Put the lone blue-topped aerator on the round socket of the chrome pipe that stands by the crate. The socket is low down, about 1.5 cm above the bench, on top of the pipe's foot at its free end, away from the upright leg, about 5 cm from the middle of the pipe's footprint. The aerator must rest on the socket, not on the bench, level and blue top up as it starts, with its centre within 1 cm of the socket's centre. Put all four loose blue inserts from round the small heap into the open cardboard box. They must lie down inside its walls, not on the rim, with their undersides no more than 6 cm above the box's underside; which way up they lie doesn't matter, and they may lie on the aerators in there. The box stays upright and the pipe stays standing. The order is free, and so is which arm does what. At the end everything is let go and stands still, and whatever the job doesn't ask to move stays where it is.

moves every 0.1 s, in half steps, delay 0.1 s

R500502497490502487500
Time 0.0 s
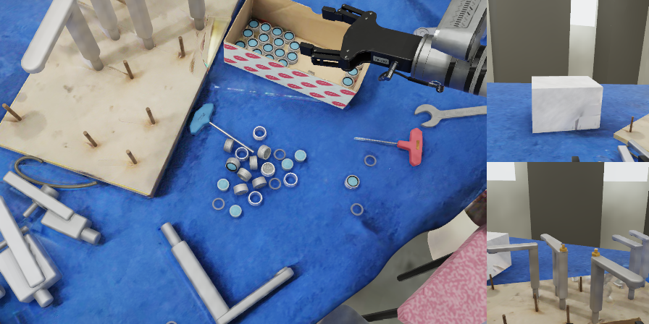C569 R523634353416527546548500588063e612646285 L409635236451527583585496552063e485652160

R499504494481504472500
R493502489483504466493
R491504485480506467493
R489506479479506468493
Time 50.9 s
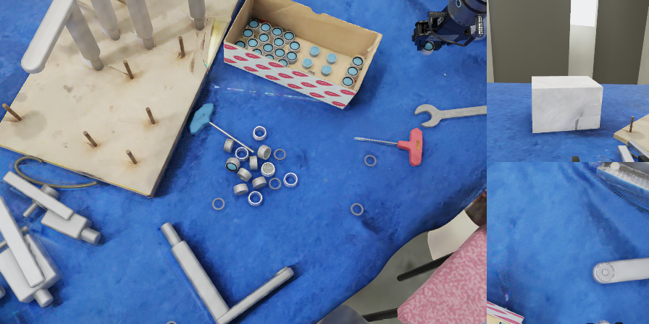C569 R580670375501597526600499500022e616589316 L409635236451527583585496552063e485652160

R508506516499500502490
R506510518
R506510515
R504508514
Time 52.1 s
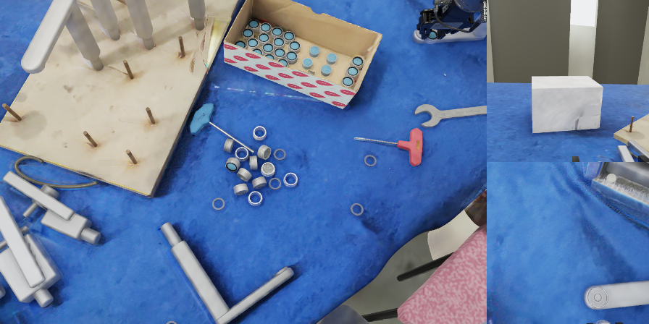C569 R583673382500597525600500501022e613592318 L409635236451527583585496552063e485652160

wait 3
R501502506
R500504513
R500504510
R498504509
R499506512
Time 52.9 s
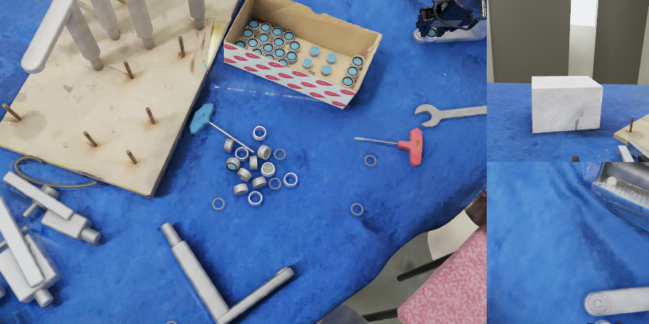C569 R584674384500597525600500501022e612593319 L409635236451527583585496552063e485652160

R498504509
R498504509
R500506513
R498504509
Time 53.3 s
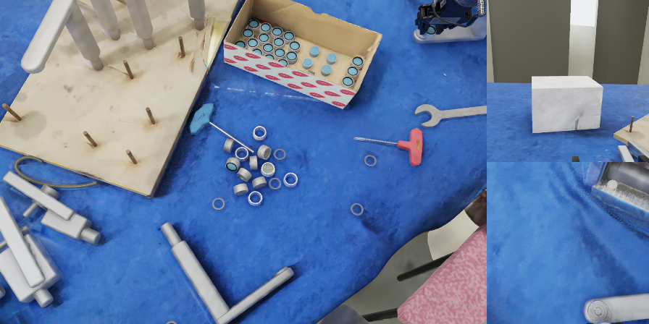C569 R584675386500597525600500501022e610594320 L409635236451527583585496552063e485652160

R497504508
R499506512
R500506510
R498506509
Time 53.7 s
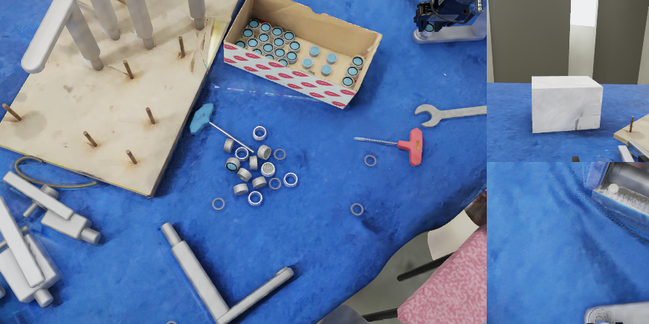C569 R583676388500597525600500501022e608595321 L409635236451527583585496552063e485652160

R500508510
R498506506
R498508503
R499512504
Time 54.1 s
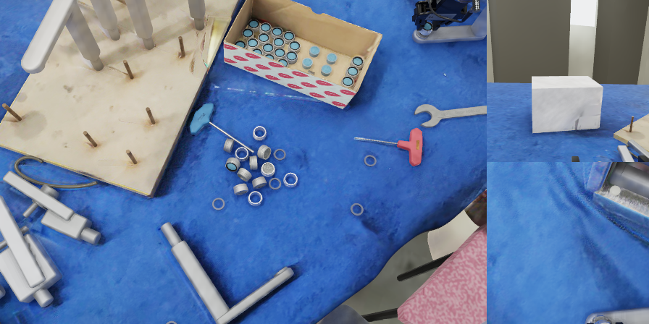C569 R583677390500597525600500501022e606596321 L409635236451527583585496552063e485652160

R500510503
R499508502
R499508502
R500508500
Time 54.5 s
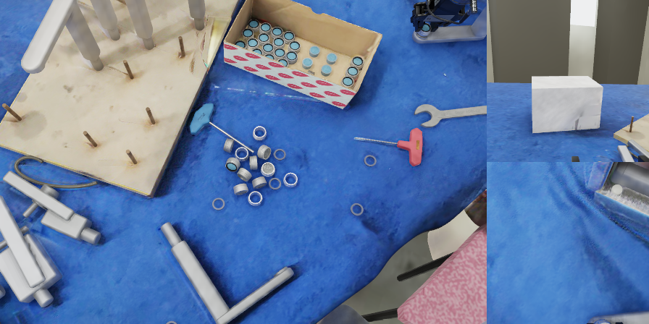C569 R583679390500597525600500501022e605597322 L409635236451527583585496552063e485652160

R500506500
hold
hold
hold
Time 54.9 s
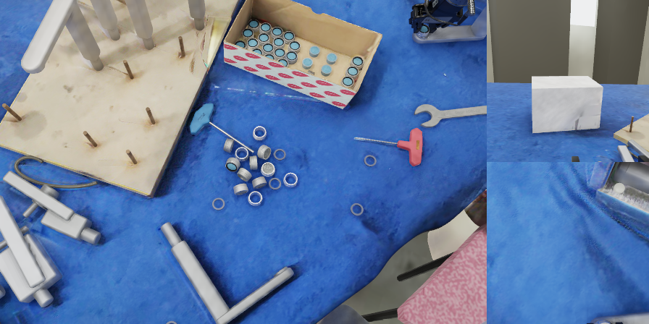C569 R583680390500597525600500501022e605597322 L409635236451527583585496552063e485652160

hold
R501502498500500500515
R500500500502500501515
R500500500500500500512
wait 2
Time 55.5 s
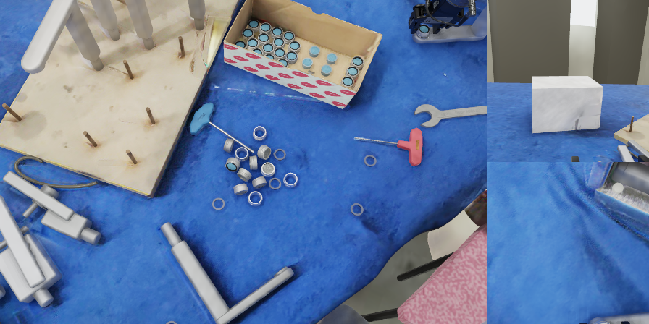C569 R583680391500597526600500501036e606597321 L409635236451527583585496552063e485652160

hold
hold
R499472494500500500512
R500444490500500500512
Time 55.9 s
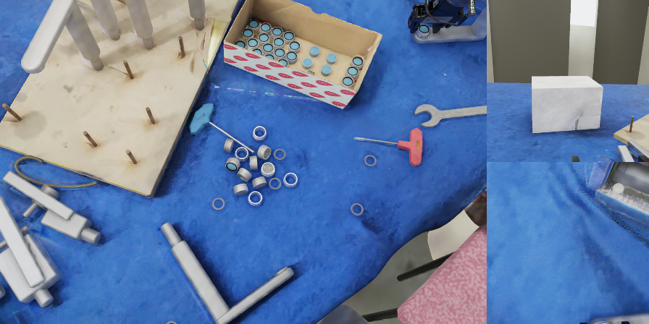C569 R583678389500597525600500501040e607595321 L409635236451527583585496552063e485652160

R501424476502500501523
R502420456502500501517
R508452471501500498510
R509484495
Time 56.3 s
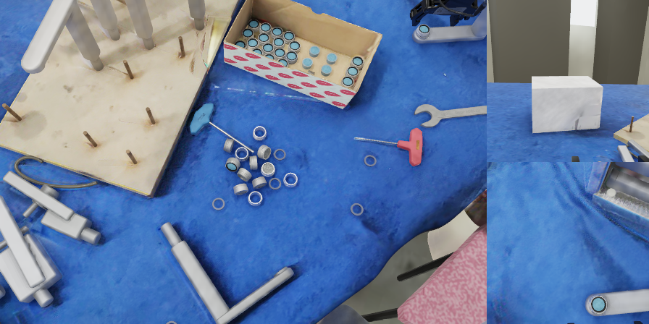C569 R583665384499597526600500501062e611589319 L409635236451527583585496552063e485652160

hold
hold
hold
hold
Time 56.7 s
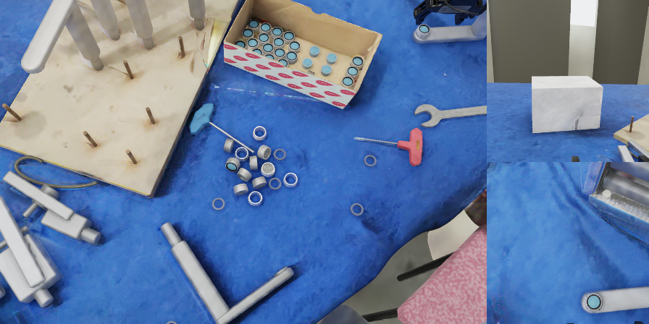C569 R583665384500597526600500501062e612588319 L409635236451527583585496552063e485652160

hold
hold
hold
hold
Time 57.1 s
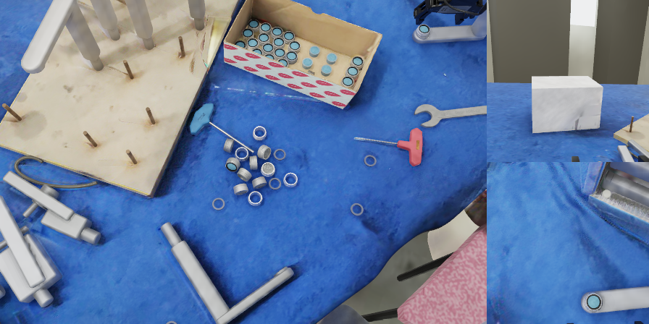C569 R583665384500597526600500501062e612588319 L409635236451527583585496552063e485652160

hold
hold
hold
hold
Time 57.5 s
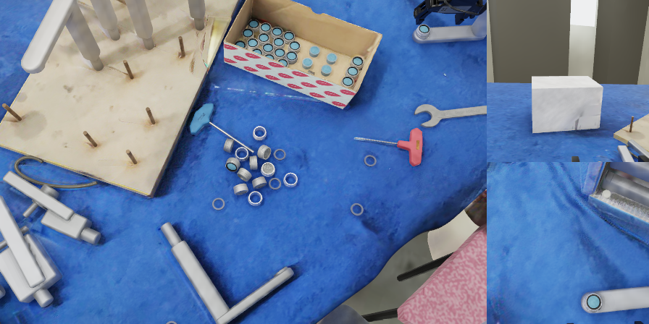C569 R583665384500597526600500501062e612588319 L409635236451527583585496552063e485652160

hold
hold
hold
hold
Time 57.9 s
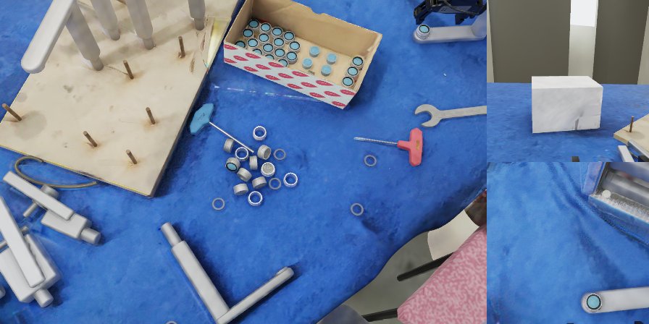C569 R583665384500597526600500501062e612588319 L409635236451527583585496552063e485652160

done
